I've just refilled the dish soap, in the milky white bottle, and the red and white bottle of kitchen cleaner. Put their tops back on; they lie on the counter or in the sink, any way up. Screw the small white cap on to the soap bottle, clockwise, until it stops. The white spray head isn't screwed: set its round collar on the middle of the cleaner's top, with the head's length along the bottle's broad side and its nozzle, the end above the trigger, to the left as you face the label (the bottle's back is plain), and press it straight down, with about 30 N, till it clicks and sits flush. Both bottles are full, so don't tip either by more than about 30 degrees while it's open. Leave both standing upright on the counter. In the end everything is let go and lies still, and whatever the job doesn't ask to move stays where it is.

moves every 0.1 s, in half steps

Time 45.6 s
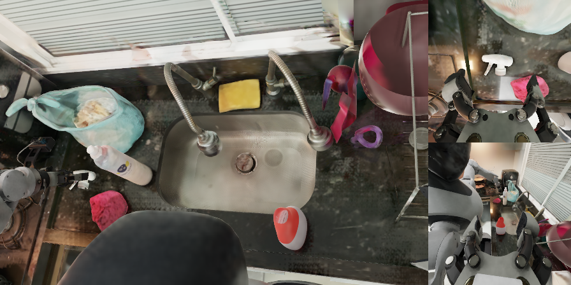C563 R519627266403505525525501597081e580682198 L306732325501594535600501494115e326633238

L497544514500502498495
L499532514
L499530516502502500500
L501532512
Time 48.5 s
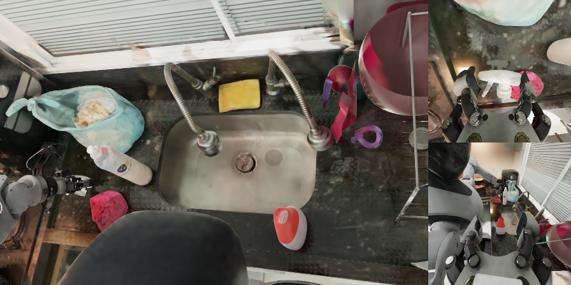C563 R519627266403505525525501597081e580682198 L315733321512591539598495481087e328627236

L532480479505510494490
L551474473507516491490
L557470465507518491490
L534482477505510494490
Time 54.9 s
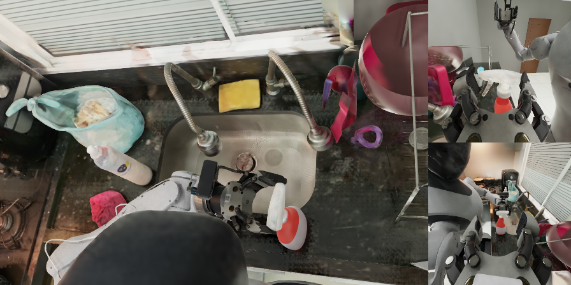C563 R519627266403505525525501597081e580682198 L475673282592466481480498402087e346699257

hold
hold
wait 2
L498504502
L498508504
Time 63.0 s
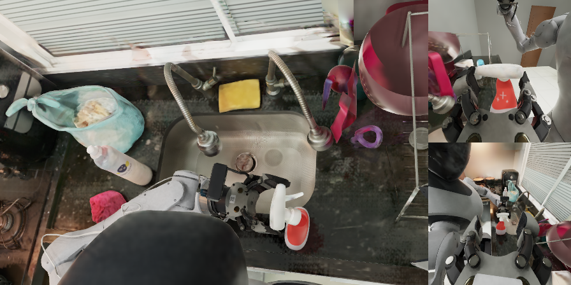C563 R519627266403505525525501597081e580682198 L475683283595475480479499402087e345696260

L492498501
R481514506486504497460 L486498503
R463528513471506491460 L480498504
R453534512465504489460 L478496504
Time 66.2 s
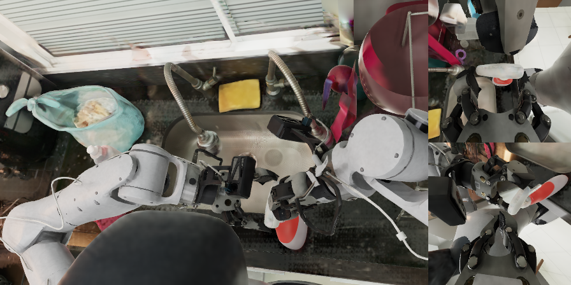C563 R469664280423563489562578509000e574628232 L470682284584552485482499402087e343667275

R498504502 L505490494
L505492492
L503492494
L502494496
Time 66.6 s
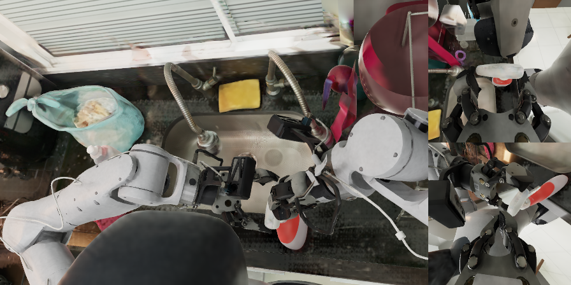C563 R469665280423563489562578509000e574628232 L471681283584551484482499402087e343667275

L502496498
hold
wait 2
R496514500500500502500 L502504500501498506490
R494526499499500506500 L502508500505496511490
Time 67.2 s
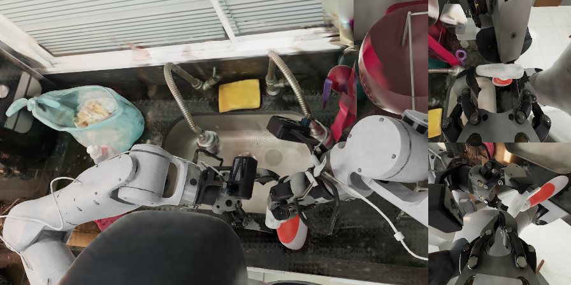C563 R468666280422562489561578509000e574629232 L471681283583553486483500401087e344666276

R494532497499500508500 L502512498505498511490
R496530500499500508500 L502512498505498509490
R498520500 L502508500503498506490
R500514500 L500506498
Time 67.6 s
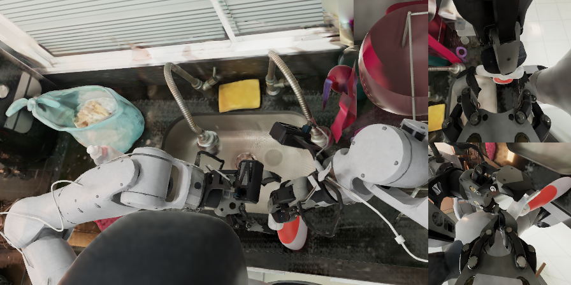C563 R468672280420559489558581508000e575632233 L471682283581558488484502401087e345665277

R500512500
R502512500 L498504500
R502510500 L500506500
R502510500 L500506500
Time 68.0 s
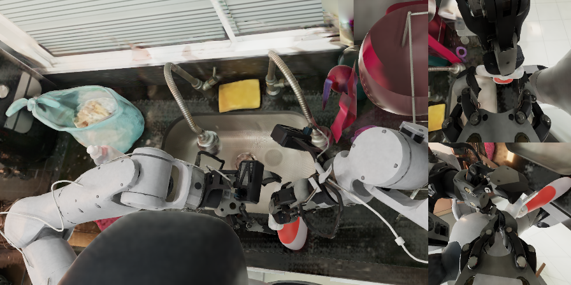C563 R468674280420559489558581508000e575632233 L471682283581558489484502401087e345665277

R504510500 L500506500
R504508498 L498506500
R504510498 L498506500
R504512498 L498506500
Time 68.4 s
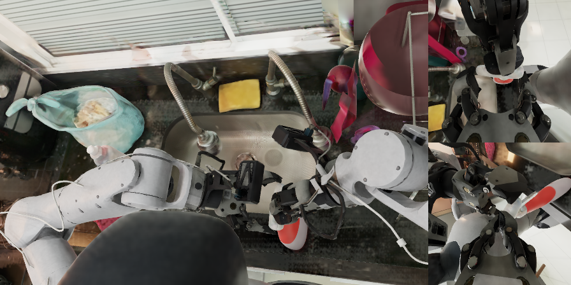C563 R468674279419558489557582509000e576633233 L472683283581558489484503401087e345665277

R506514499 L498506500
R506514499 L498506500
R504514498 L498506500
R504512498 L498504500
R504512498 L500504500
R504512498 L500504500
R504512498
R504512498
R504512498
R504512498
R504512498
R504512498
R504512498
R504512498
R504512498
R504512498
R504514498 L498504500
R506518497 L498504500
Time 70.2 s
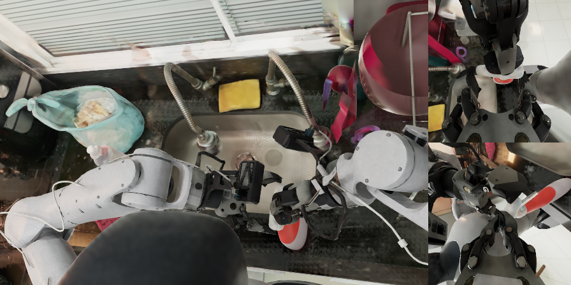C563 R468675279419557489557582509000e576634232 L472683283581558489484502401087e345666277

R506520497 L500504500
R506520497 L500504500
R506522497 L500504500
R509524495 L500504500
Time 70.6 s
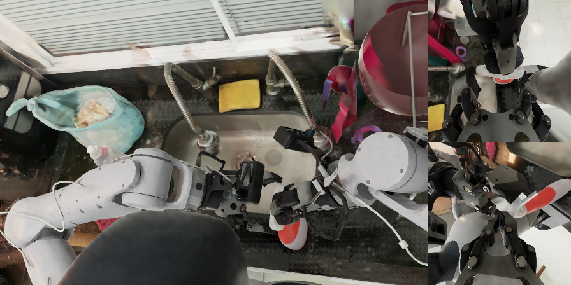C563 R468675279418557490556582509000e576634232 L471684283581558489484502401087e345666277

R509522495
R504516496
R504516496
R504516496
R504516496
R504516496
R504516496
R504516496
R504516496
R504516496
R504516496
R504516496
R504516496
R504516496
R504516496
R506492499
R506470501
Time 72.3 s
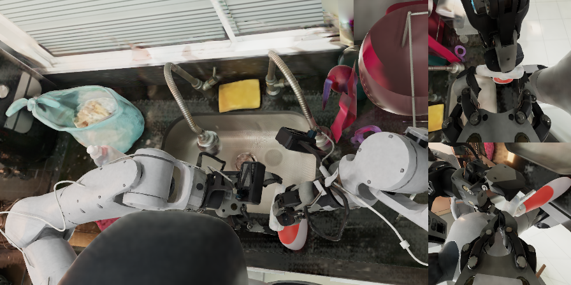C563 R469675279419558489558581508000e577634231 L471684283580558488484502401087e345666277

R522438500
R541416496
R553406497
R557402495
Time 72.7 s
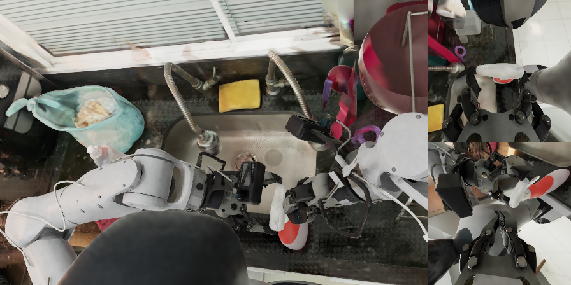C563 R477660277420559487559581507000e577633227 L472684283581558488484502401087e345666277

R536438499
R512476503
hold
hold
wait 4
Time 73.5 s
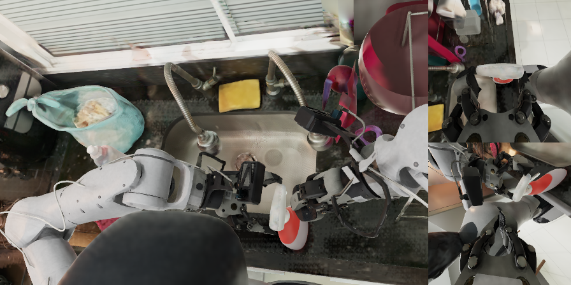C563 R480655277420559489558581508000e578633224 L471684283581558488484502401087e345666277

L498500500500500500534
L498500500500500500534
L500502500500500500527
L500504498500500500508
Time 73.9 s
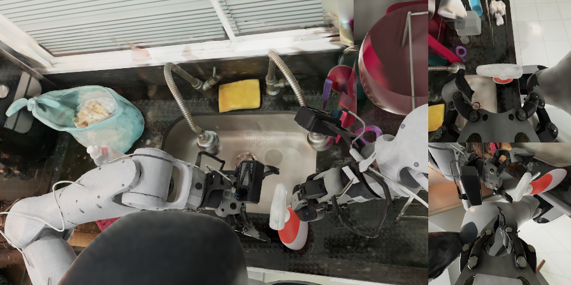C563 R480654277420559489558581508000e578633224 L471683283581558489485502401118e345666277

L500504498
L498504500
hold
L467480505
L435456510
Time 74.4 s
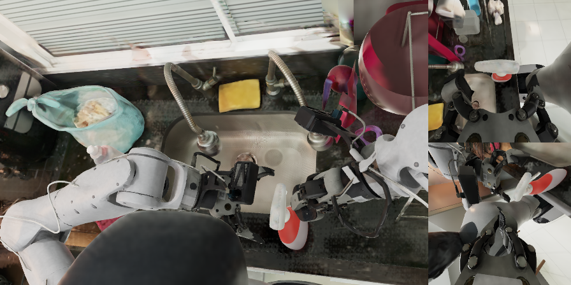C563 R480654277420559489558581508000e578633224 L467681283581558487483501401119e342664274

L422440519
L422440519
L455464514
L487486511
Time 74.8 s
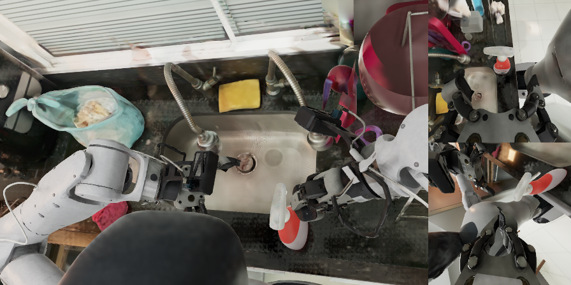C563 R480654277420559489558581508000e578633224 L455673286581558489485502401119e334659266

hold
hold
hold
hold
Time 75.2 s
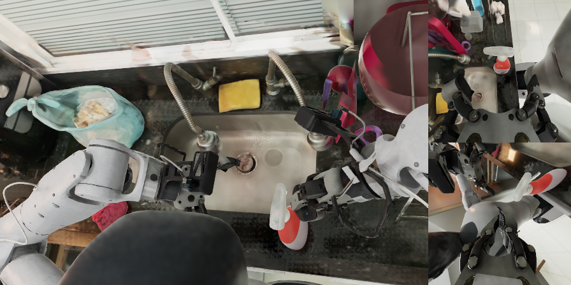C563 R480654277420559489558581508000e578633224 L455672286581558489484502401119e334659266

hold
hold
hold
hold
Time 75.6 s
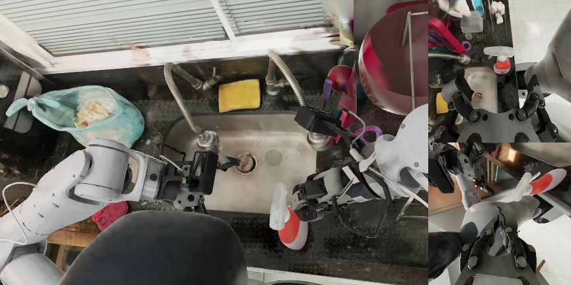C563 R480654277420559489558581508000e578633224 L455672286581558489485502401119e334659266

hold
hold
hold
hold
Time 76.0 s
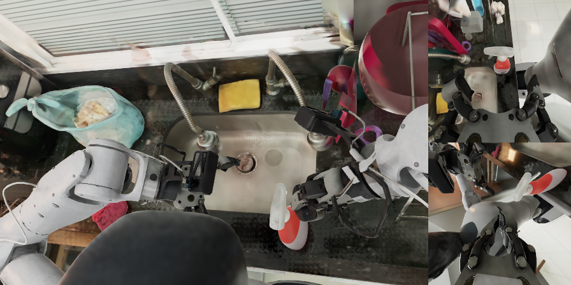C563 R480654277420559489558581508000e578633224 L455672286581558489485502401119e334659266

done
